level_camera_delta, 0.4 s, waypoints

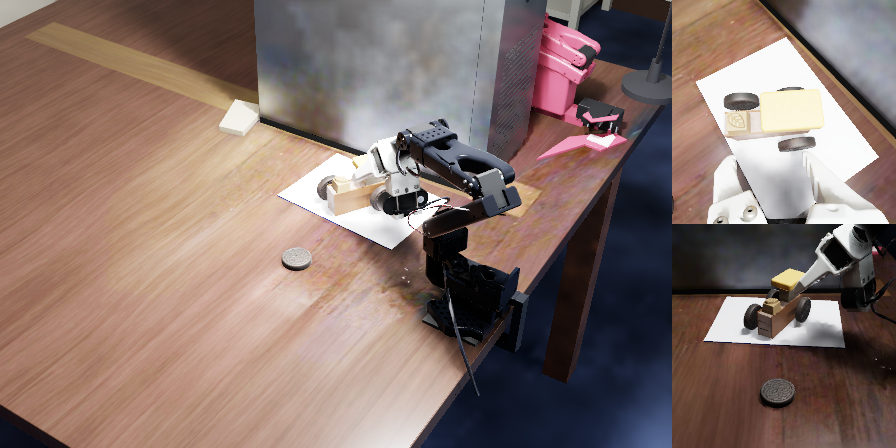R 66 748 1075, -21 79 58, 94 -1 34, 48. Camera 833, 0 62 79, 100 0 0

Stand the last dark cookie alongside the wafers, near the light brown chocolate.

R482485486492533542501
